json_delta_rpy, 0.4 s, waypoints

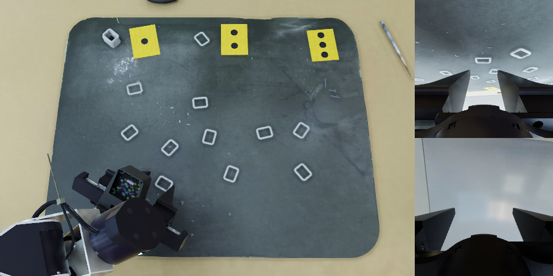R 233 -359 174, 98 -19 2, 19 97 -12, 88. L 171 71 35, 61 -37 -70, 52 86 0, 40. Camera -7 -5 706, 35 0 -94, -1 -100 -1

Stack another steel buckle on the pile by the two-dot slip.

{"left": {"position": {"x": -11.1, "y": 3.7, "z": -1.3}, "rotation": {"roll": -0.2, "pitch": -0.3, "yaw": 0.1}, "grip": 0.46}}
